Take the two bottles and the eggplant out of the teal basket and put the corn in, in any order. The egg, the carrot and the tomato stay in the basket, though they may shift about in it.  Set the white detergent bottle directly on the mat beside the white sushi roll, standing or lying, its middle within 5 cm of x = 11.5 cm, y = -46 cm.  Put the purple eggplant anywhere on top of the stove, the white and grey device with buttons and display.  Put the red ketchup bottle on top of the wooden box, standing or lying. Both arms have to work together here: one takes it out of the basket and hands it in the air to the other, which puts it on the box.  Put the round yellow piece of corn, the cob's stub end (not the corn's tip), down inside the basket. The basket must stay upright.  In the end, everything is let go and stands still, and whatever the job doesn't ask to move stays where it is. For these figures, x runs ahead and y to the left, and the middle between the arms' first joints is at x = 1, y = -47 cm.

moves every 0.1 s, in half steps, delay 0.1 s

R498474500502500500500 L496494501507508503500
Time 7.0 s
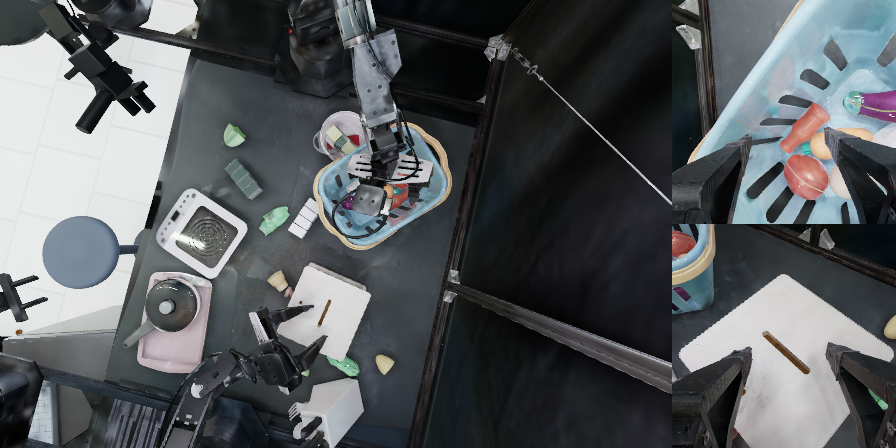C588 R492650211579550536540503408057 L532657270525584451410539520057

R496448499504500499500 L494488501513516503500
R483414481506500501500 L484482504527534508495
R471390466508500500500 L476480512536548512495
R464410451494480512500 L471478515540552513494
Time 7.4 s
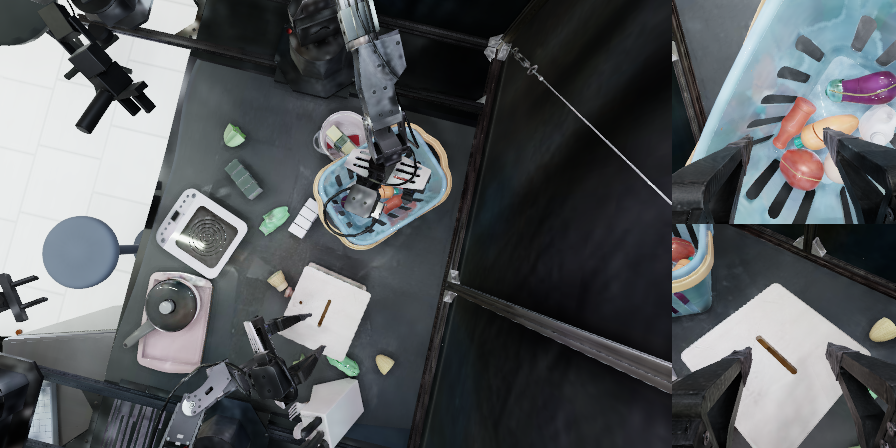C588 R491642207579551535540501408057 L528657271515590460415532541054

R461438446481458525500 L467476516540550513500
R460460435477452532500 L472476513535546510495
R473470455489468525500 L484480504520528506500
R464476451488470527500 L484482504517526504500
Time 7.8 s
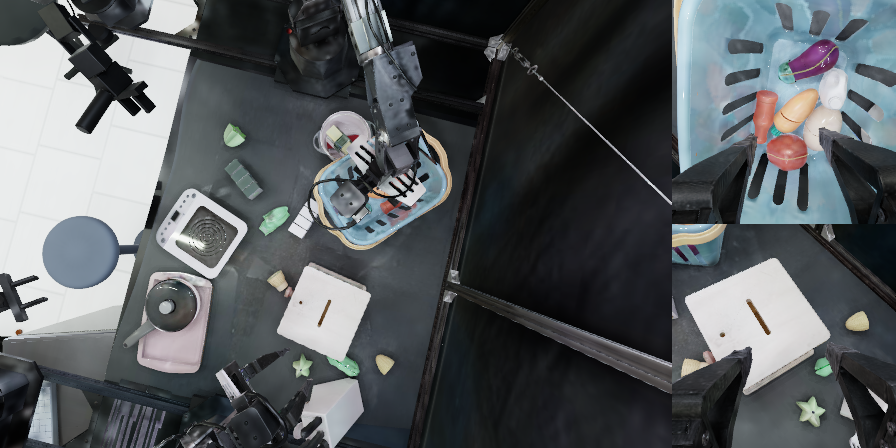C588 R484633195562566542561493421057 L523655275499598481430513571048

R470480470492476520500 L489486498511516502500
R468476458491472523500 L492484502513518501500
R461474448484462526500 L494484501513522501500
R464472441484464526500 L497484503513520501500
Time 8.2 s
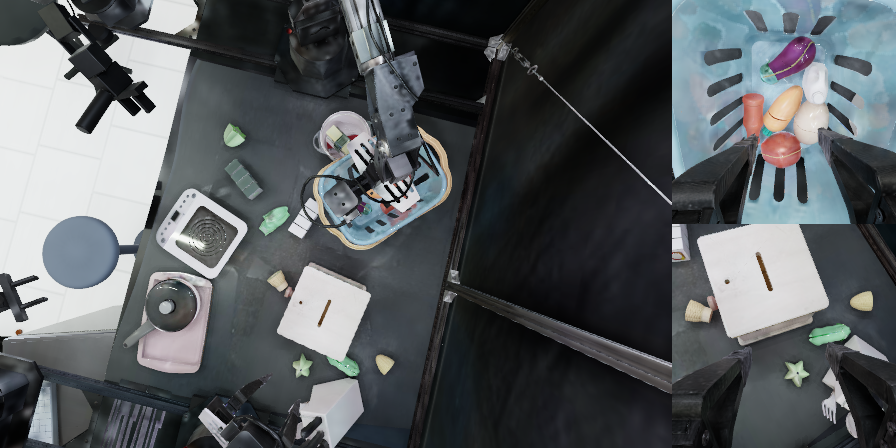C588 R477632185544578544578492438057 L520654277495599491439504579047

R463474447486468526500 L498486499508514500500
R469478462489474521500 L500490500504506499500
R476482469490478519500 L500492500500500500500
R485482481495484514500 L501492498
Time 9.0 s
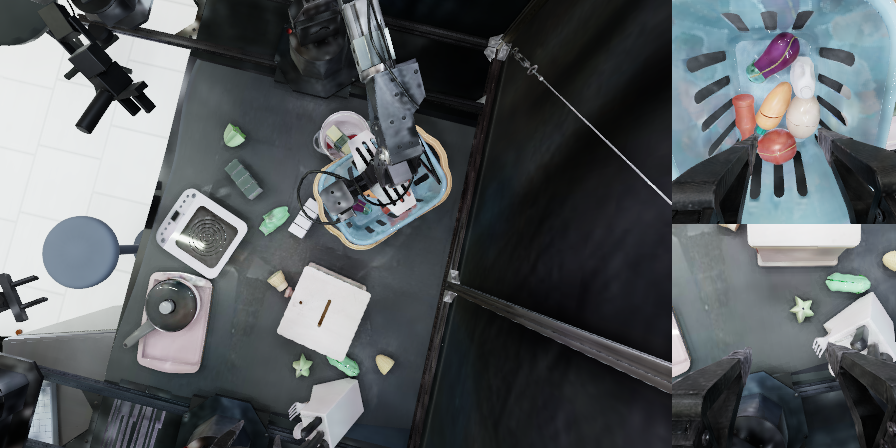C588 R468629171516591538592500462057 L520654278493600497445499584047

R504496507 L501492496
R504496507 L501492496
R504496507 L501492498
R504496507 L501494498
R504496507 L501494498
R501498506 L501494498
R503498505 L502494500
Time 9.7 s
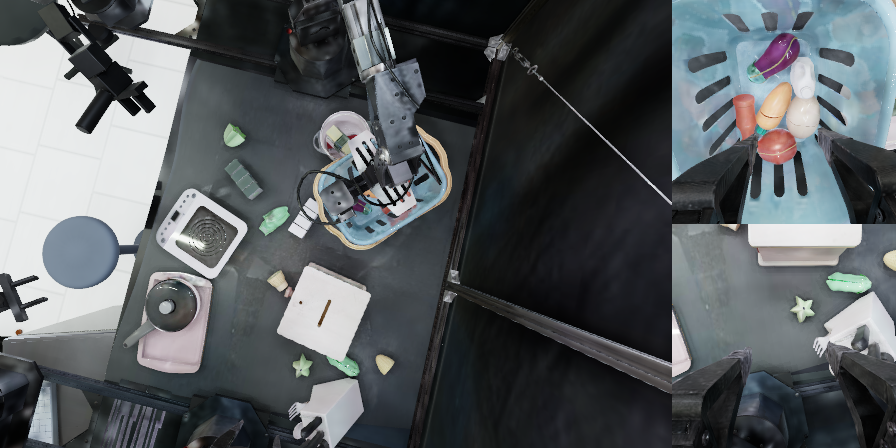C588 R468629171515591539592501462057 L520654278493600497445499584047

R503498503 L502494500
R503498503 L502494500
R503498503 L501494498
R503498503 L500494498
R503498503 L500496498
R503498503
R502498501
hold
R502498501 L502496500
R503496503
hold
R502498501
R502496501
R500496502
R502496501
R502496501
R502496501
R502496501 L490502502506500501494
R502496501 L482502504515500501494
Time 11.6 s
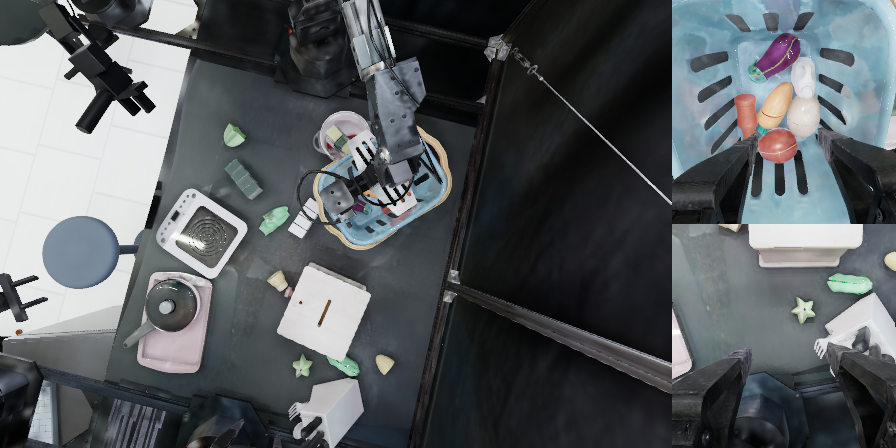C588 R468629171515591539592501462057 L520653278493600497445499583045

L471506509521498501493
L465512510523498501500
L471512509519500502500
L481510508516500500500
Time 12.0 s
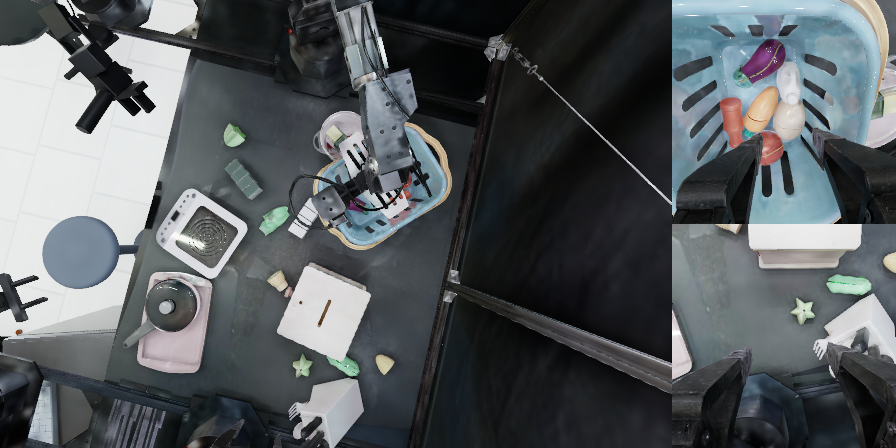C588 R469629172515591539592501461057 L515653279493599507444490582037

L490510509511500502500
L492510508
L495508505
L495508505
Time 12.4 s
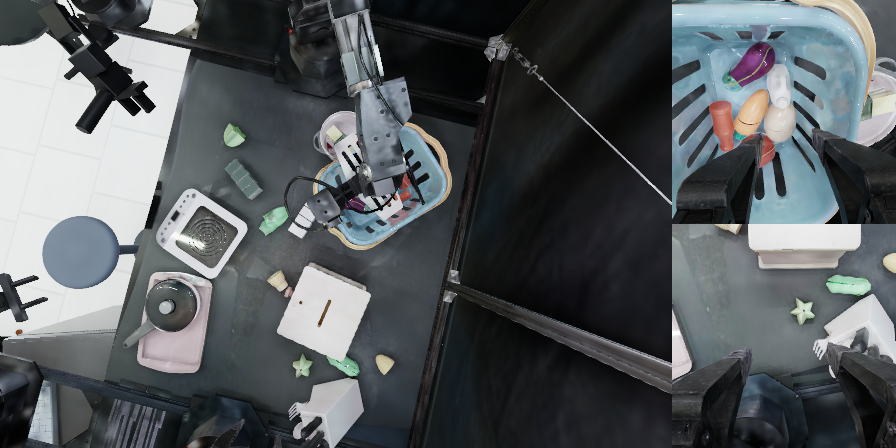C588 R469629172515591539592501461057 L514653280492599510443487581037

L495508505
L495508505
L495508505
L495508505
L495508505
L497508505
L499506504
L499506504
L499506504
L499506504
L499506504
L500506502
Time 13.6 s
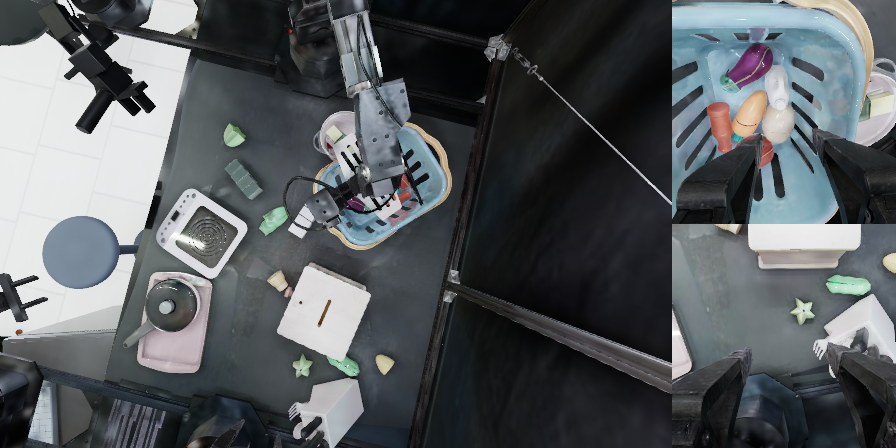C588 R469629172515591539592501461057 L513653280492599511443487581037

L500504502
hold
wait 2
L499526504
L498550509502502501500
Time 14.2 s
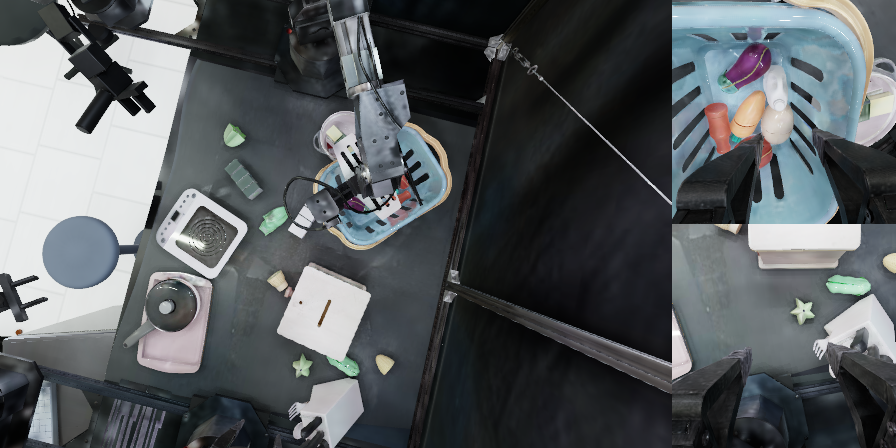C588 R469629172515591539592501461057 L513655281492599512443485581037

L498564509
L497568507
L499560504
L499554502
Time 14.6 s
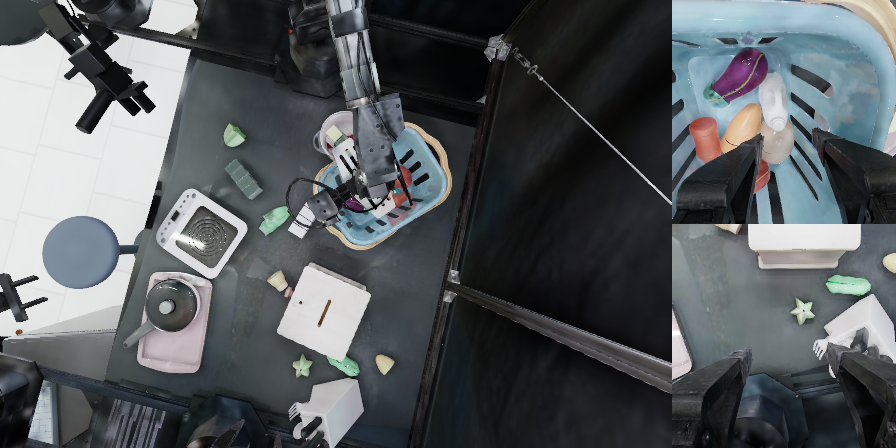C588 R469629172515591539592501461057 L512665282491599513444484581037

L500548502
L500544502
L500536502
L500528502
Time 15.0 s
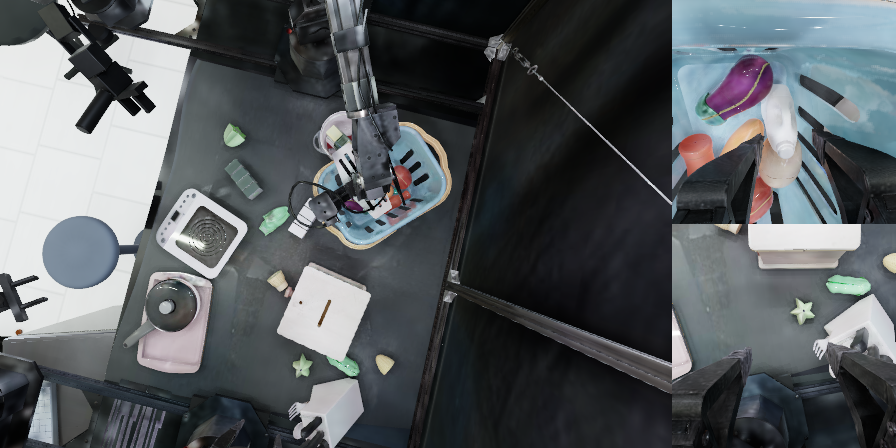C588 R469629172515591539592501461057 L512673282492599513444485581037

L503508495498500500500
L506492488496500499500
L504490491
L504492491
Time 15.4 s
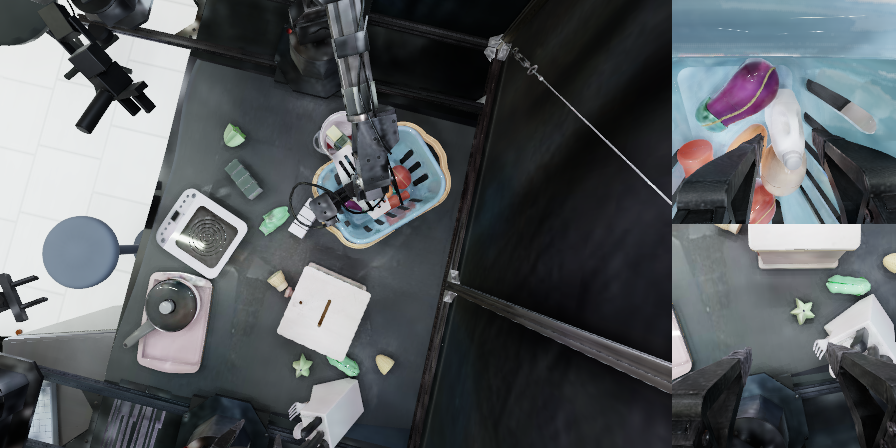C588 R469629172515591539592501461057 L512675282491599513444485581037

L504490489
L504492489
L504492491
L504492491
L504492491
L504492491
L504492491
L504490489
L504492491
L504492491
L504492491
L504490489
L504490489
L504492491
L504492491
L504492491
L504492491
L504492491
L502490491
L504490491
L506490490
L504492491
L504492491
L504492491496500499462
L504492491496500499462
L504492491496500499476
L504492491496500499476
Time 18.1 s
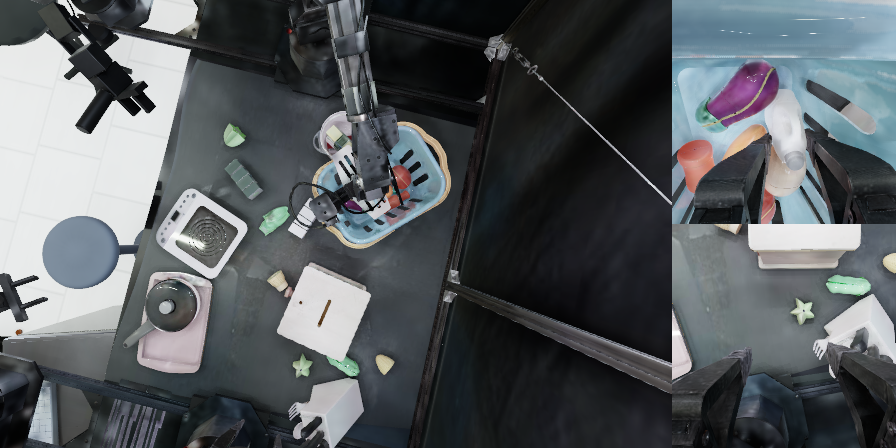C588 R469629172515591539592501461057 L512675282491599513444485581024

L504490493496500499477
L504492493
L505466486493500497490
L508442482493500496490
L506412480493500496490
L507396484495500497490
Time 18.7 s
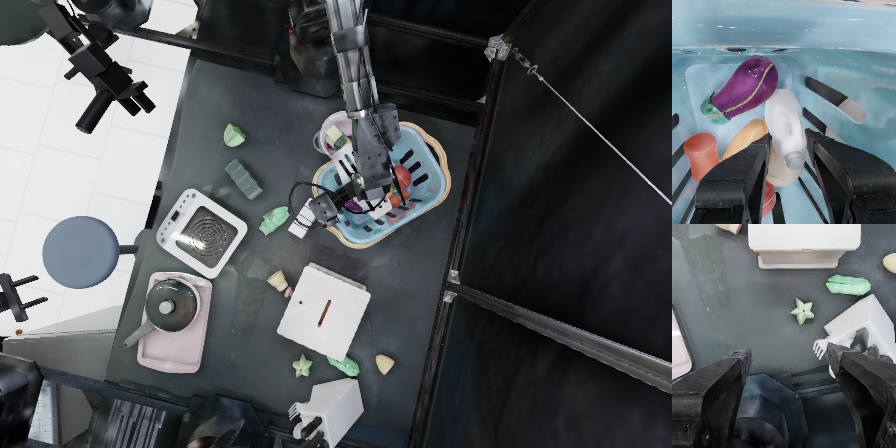C588 R469629172515591539592501461057 L513669281492599512443486581023

L496374476495496497490
L489358470495492495490
L463374437493484496490
L442398411493478496490
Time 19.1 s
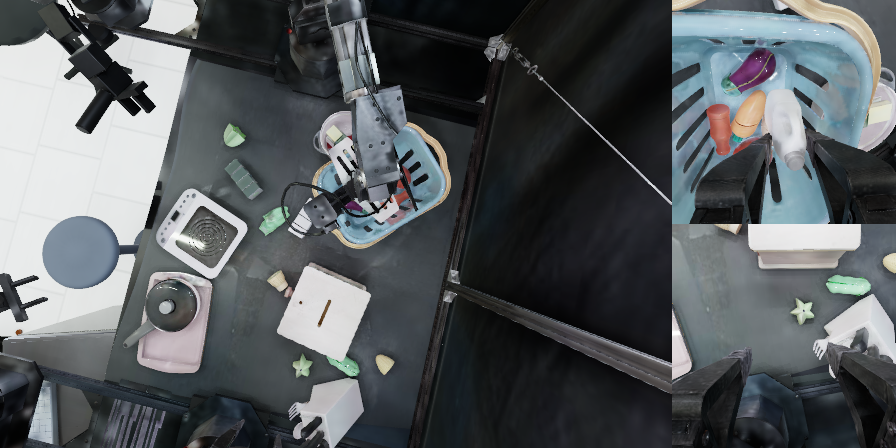C588 R469629172515591539592501461057 L511651278492599512439486578023

L427418392493474496490
L424424386492474494490
L430458385488468491490
L434494384485464489490
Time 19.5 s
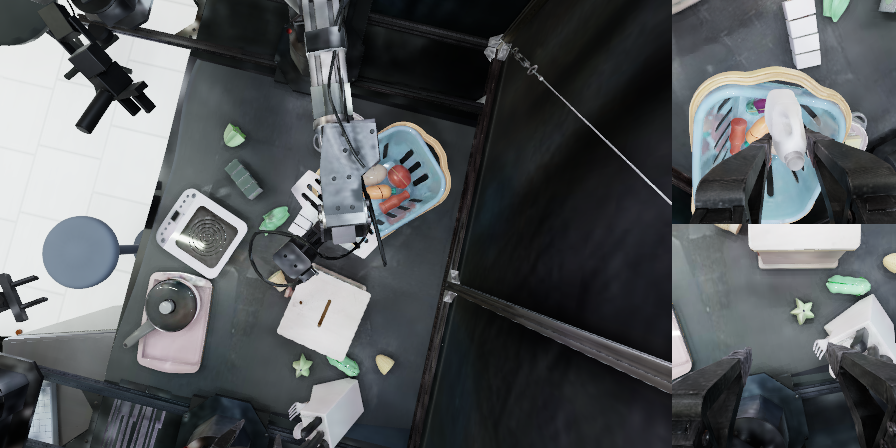C588 R469629172515591539592501461057 L499638261494599508426490566023

L455552422489468490490
L473590457494474491490
L489596478494478493490
L497590486495482495490
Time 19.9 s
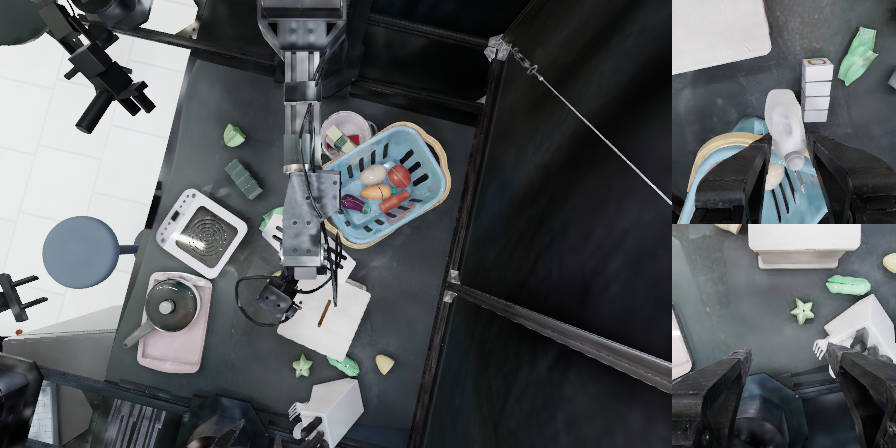C588 R469629172515591539592501461057 L490651249498600504413496549023

L498570490495484495490
L498558490494484493490
L498546492495490495490
L498540492495496497490
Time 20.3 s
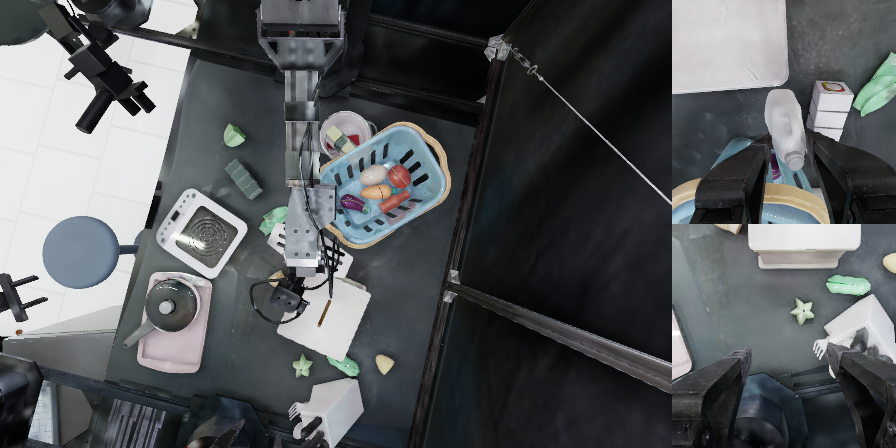C588 R469629172515591539592501461057 L490662248500600503409499541023

L501536494
L501536496
L501534496
L501534496
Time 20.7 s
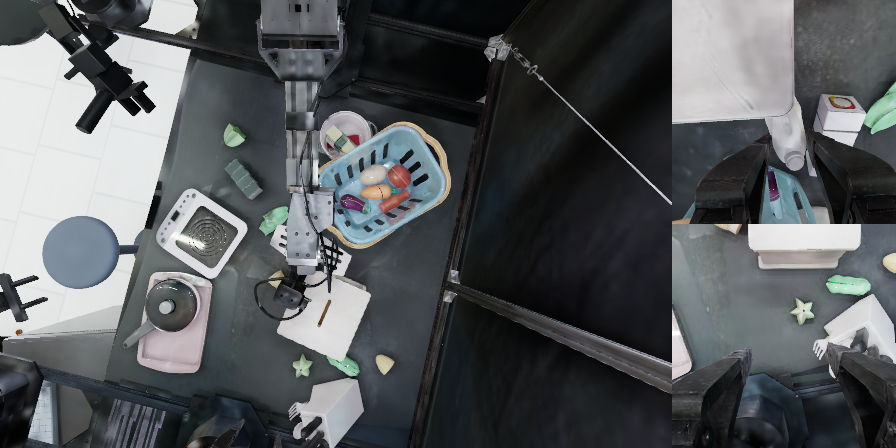C588 R469629172515591539592501461057 L490670247500600503408499540023

L501528498
L501518496
L500504492
L502492489496500501490
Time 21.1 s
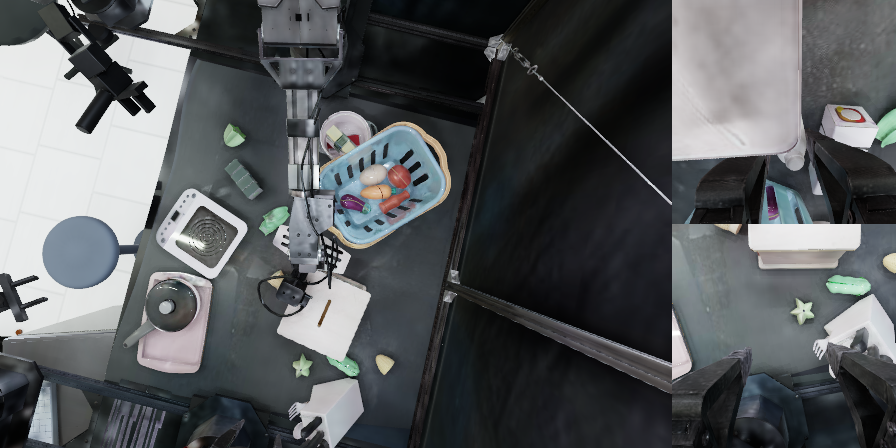C588 R469629172515591539592501461057 L490675248500600503408499540023

L502494489
L502494489
L502494489
L500494490
L500494490
L500494490
L502494489
L500494490
L502494491
L502494491
L502494491
L502494491
L502494491
L503496493
L503494493
L503494493
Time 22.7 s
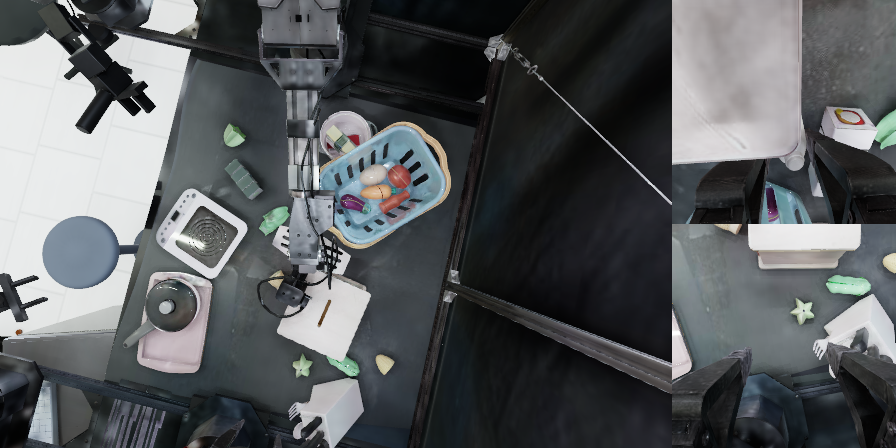C588 R469629172515591539592501461057 L489675247500600502408499540023

L503494495
L503494495
L503494495
L503494495
L503494495
L503494495
L503494495
L503494495
L503494495
L503492497498500499526
L503488497498500499526
L503484495498500500521
L503482495
L502464489494500499500
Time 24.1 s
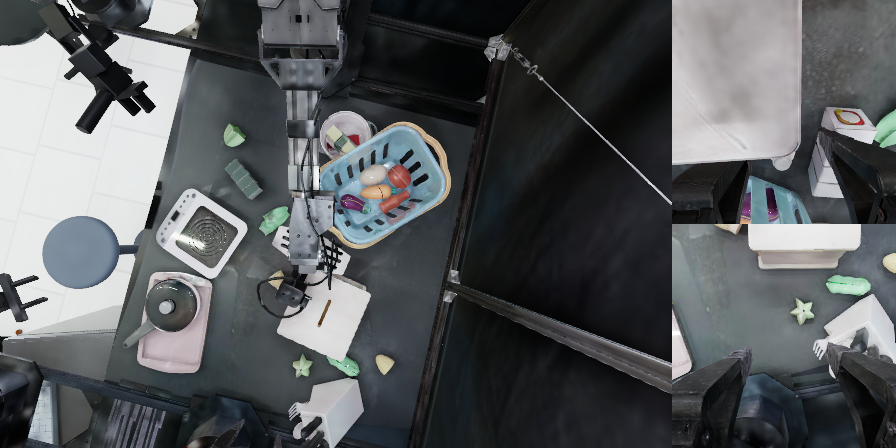C588 R469629172515591539592501461057 L489675247500600502408499540048

L503448487492500500500
L504412489492502500500
L506380492492502500500
L508358500489530505500
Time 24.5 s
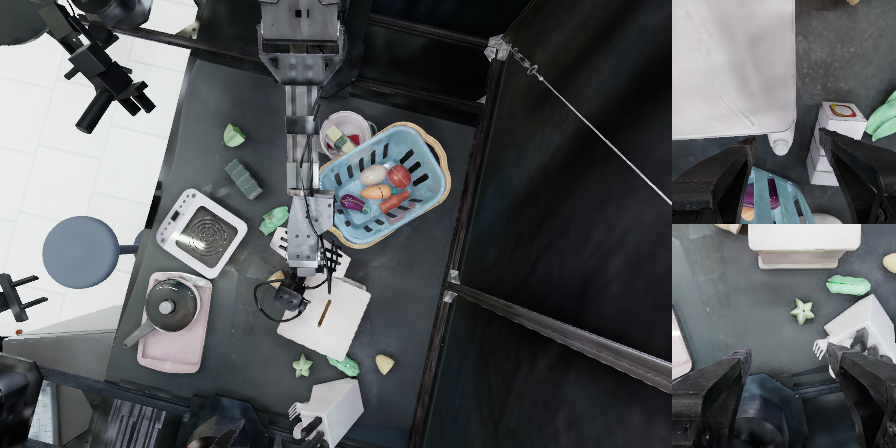C588 R469629172515591539592501461057 L489668246499600502408499540048

L511352504483556508500
L519346512478570511500
L525346519478572511500
L541392542480572513500
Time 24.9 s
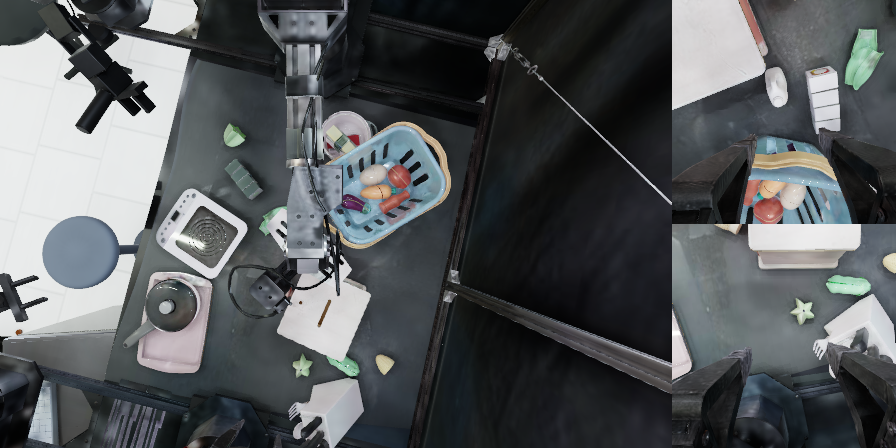C588 R469629172515591539592501461057 L490646247493600496429498571048

L552444564483574514500
L569504583485572514500
L578544595485568514500
L570562586486560511500
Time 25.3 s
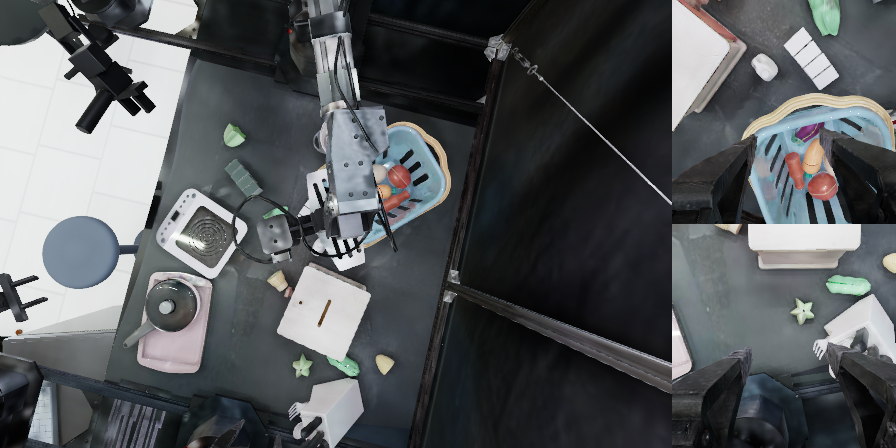C588 R469629172515591539592501461057 L499639258481598492473503596048

L559566575488554511500
L540576558493542512500
L530584548496534511500
L518574535498526509500
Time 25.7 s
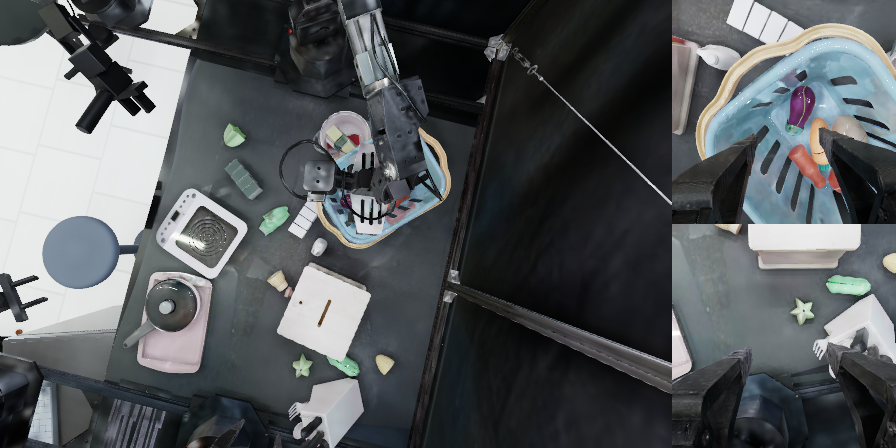C588 R469629172515591539592501461057 L510653269471596492509511599048

L510568526500522508500
L505550519501516506500
L502536518501512506500
L502510510498506500500
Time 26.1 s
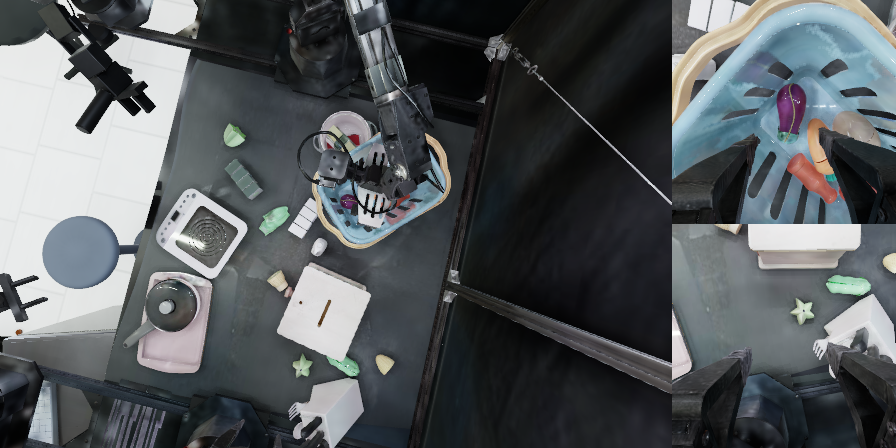C588 R469629172515591539592501461057 L511661271468595494521513597048

L507490503498500499500
L503488503
L503488503
L503490503
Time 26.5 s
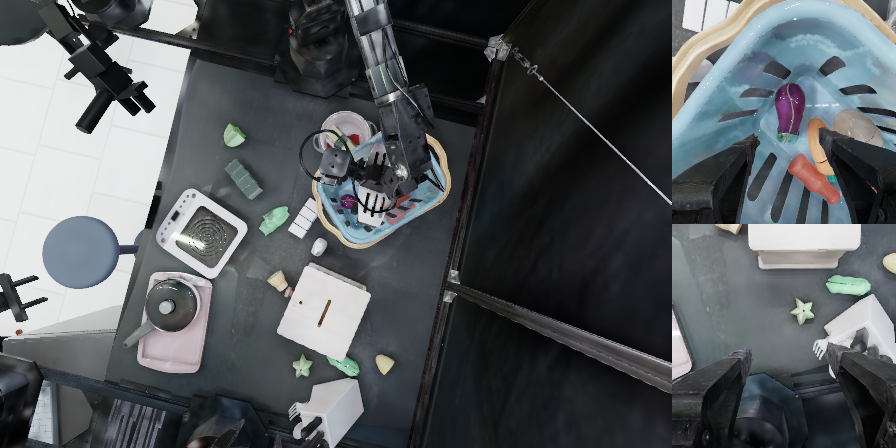C588 R469629172515591539592501461057 L511661272468595494523514596048

L503492503
L502492501
L502492501
L502492501
L502492501
L502492501
L502494501
L502496501
L502498501
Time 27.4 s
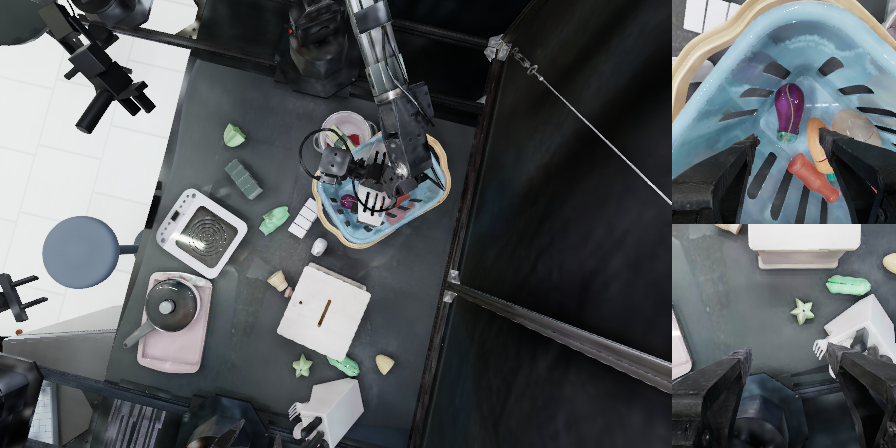C588 R469629172515591539592501461057 L511661272469595493523514596048

L504498501
L504498501
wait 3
L497522503502500500500
L489548507504500501500
L487570507
L483582508507500503500
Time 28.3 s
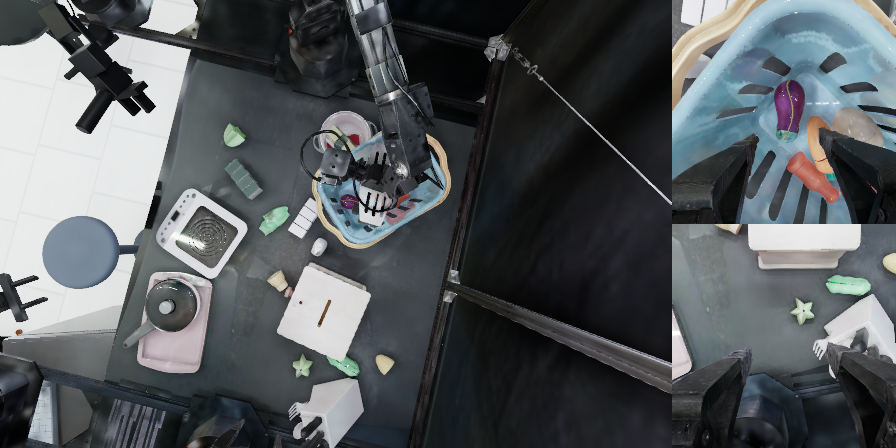C588 R469629172515591539592501461057 L512665272469595493521514597048

L483576506
L481568505504500501500
L481562507
L481560508505502503500
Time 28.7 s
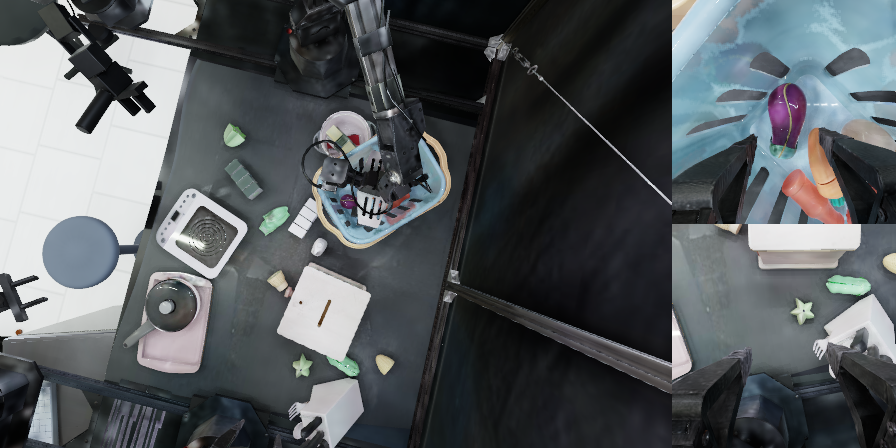C588 R469629172515591539592501461057 L512674271470595492519514597048

L483550508505504503500
L484542510505504503500
L491524506502504501500
L496508501502504500500
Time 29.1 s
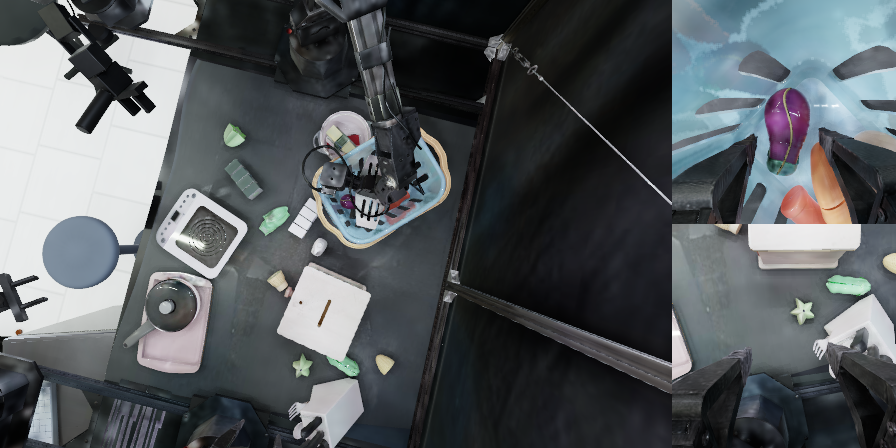C588 R469629172515591539592501461057 L511679271470595492519514597048

L496506501
L494506501
L495506503
L494506501
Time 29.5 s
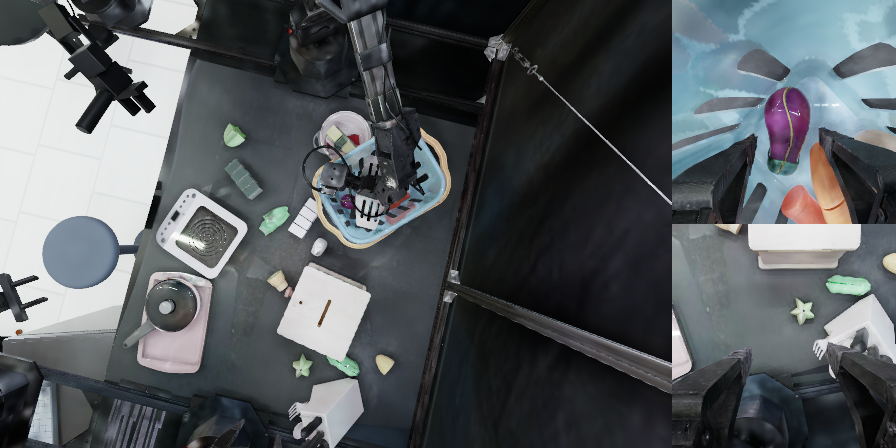C588 R469629172515591539592501461057 L512680271470595493520514597048

L492506502
L493508504
L493508504
L492508502
L493508504
L492508502
L492506502
L493508504
L493508504
L493508504
L492508502
L493508504
L495508503
L494506501
L493508504
L493508504
L493508504
L494506501
L494506501
L495506503
L494506501
L489514505502502501490
L483524508502502501490
L487516507502500501494
L495506503502502500500
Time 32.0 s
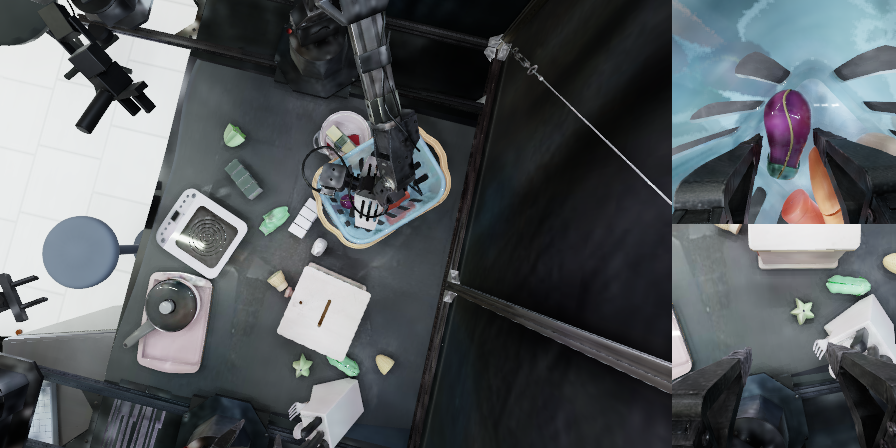C588 R469629172515591539592501461057 L511681271470595493520514597039

L497502505502502501461
L495504505502502501461
L497504503500500500469
L496504501500500500470
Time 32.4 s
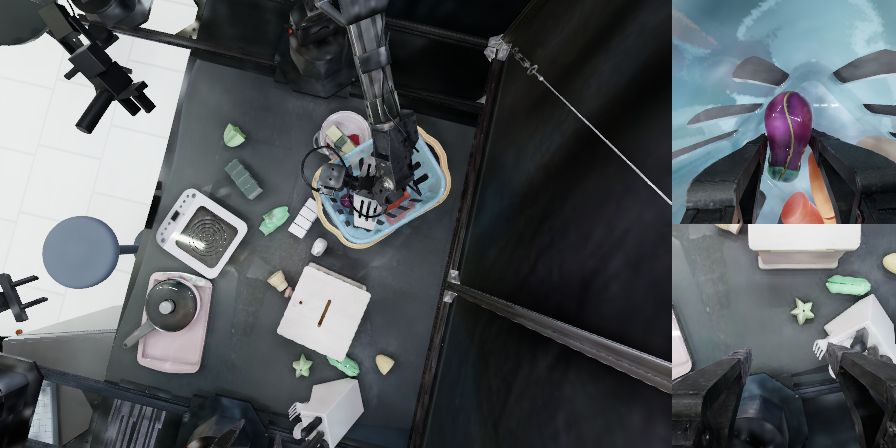C588 R469629172515591539592501461057 L511681271470595493520513597030

L497502503500500500470
L497502503
L502476501
L510450498498500499490
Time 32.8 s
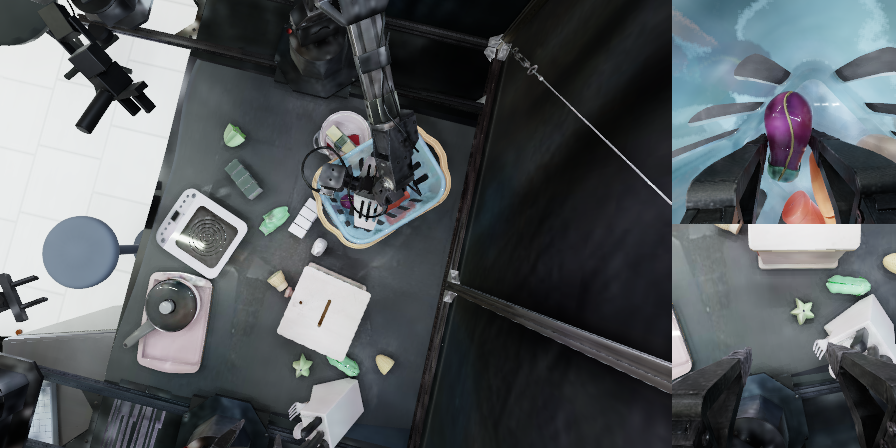C588 R469629172515591539592501461057 L511681271470595493520513597030

L510420498
L513404501
L502380501
L490360502
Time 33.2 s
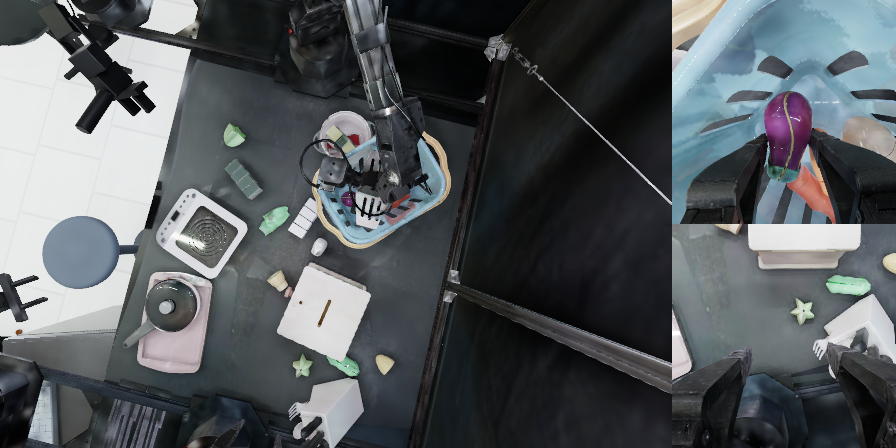C588 R469629172515591539592501461057 L512665271471595493521514597030

L477348499500498498490
L466346496499498496490
L440356489
L420368484498498499490
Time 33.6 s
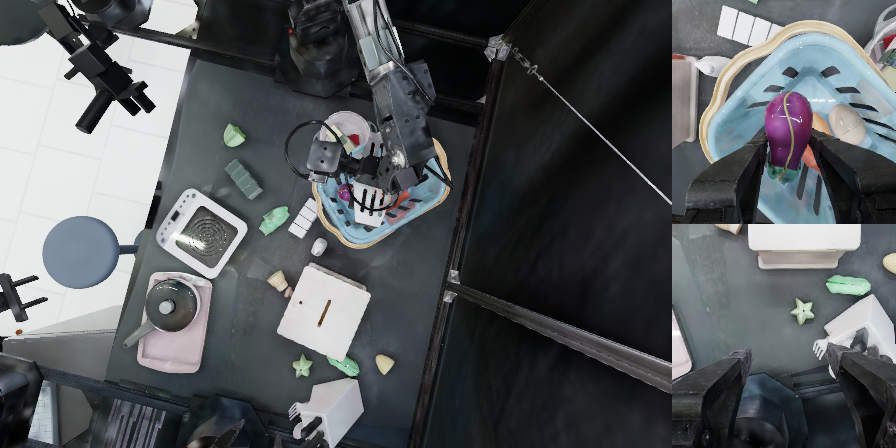C588 R469629172515591539592501461057 L508643270472596492518513597030

L388436479500498500490
L367498476502496500490
L357546470504496499490
L357572470
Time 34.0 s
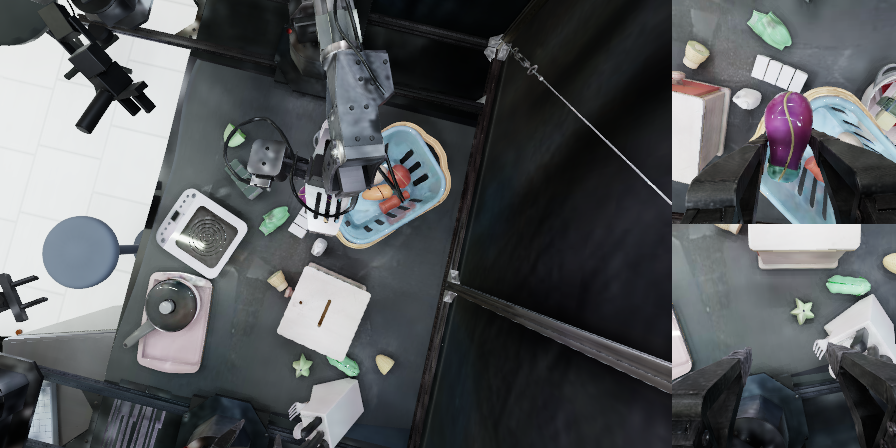C588 R469629172515591539592501461057 L489632267473596492514513598030

L364582470503498497490
L364578470
L362564463498498499490
L360550455494496499490
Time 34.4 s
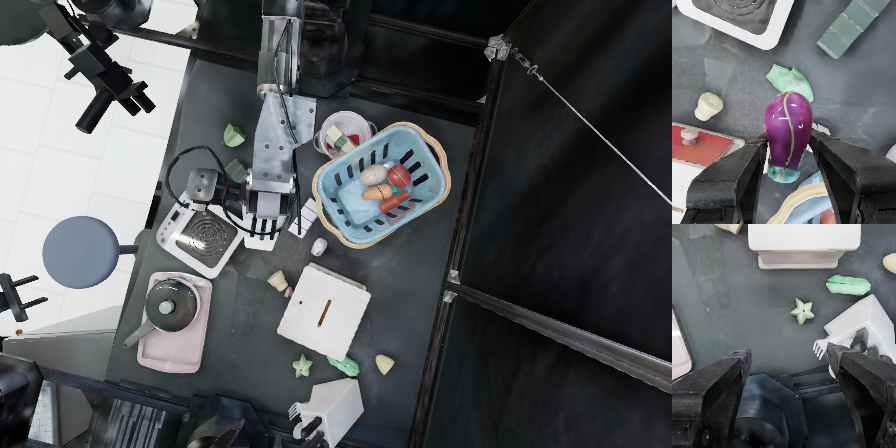C588 R469629172515591539592501461057 L465644261474596493512511599030

L368542455492496500490
L376544463494498501490
L394540469
L406536475
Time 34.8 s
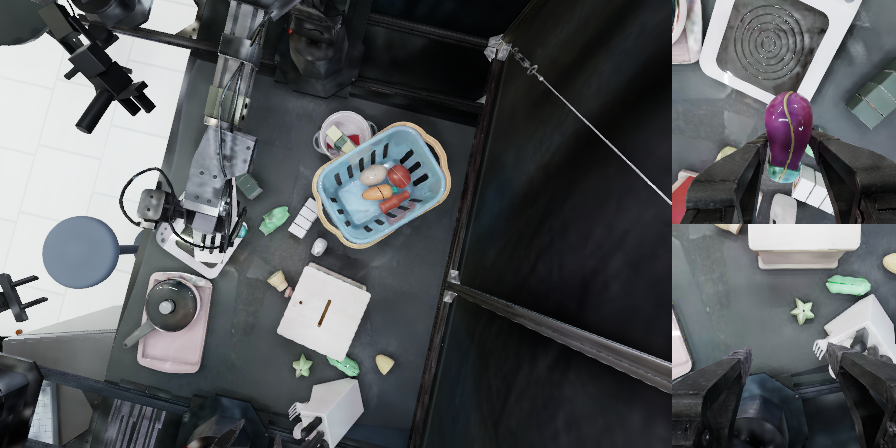C588 R469629172515591539592501461057 L443653255475596490509513599030

L425528477496498501490
L436524480
L449522483
L456520486
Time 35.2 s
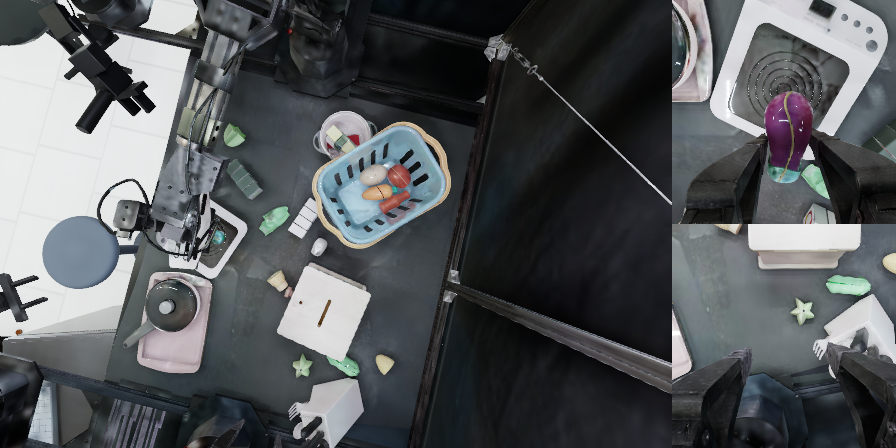C588 R469629172515591539592501461057 L430659252475596490508513599030

L468530493498500500490
L475538498500498500490
L485550506502500500490
L494556512504502499490
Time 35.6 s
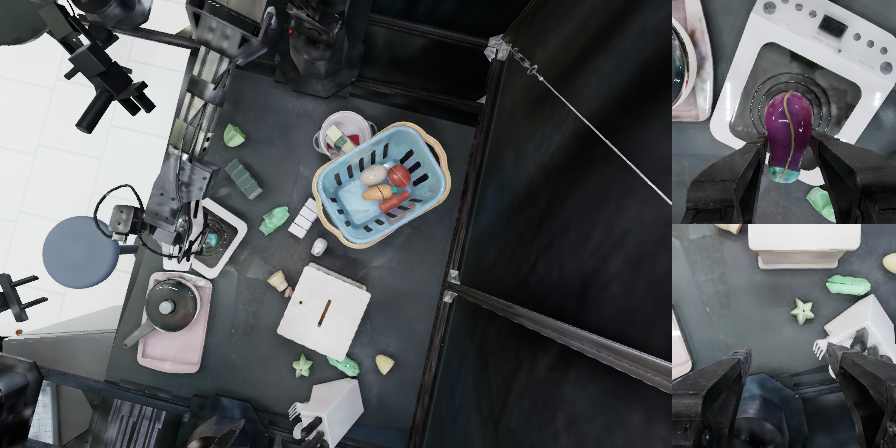C588 R469629172515591539592501461057 L425665251475596489508513599030

L499548513
L496536511
L497516505
L498504500499500502490
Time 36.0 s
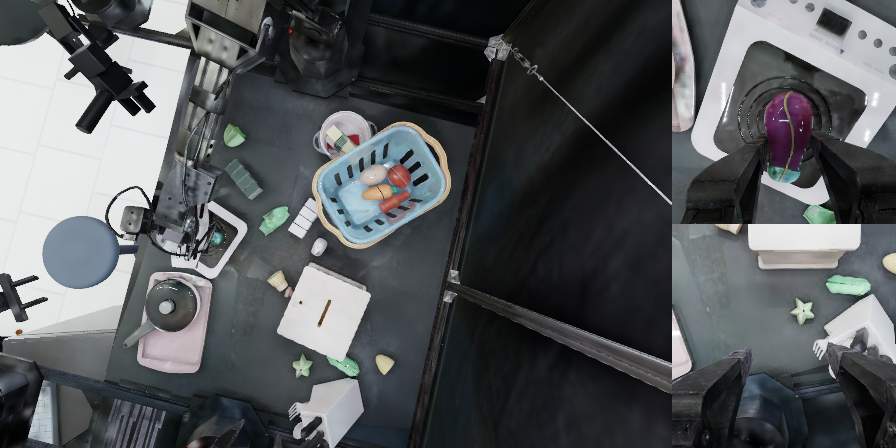C588 R469629172515591539592501461057 L425672252476597491508511599030

hold
hold
hold
hold
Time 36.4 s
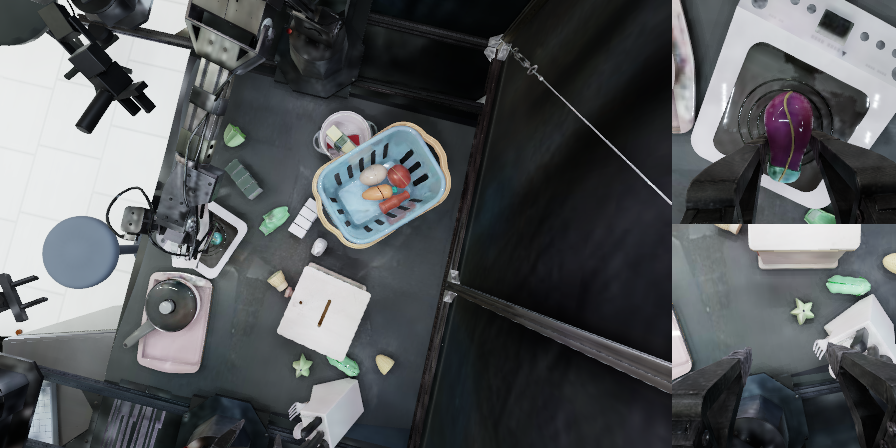C588 R469629172515591539592501461057 L425672252475596490507512599030

hold
hold
L500496500
L500496498
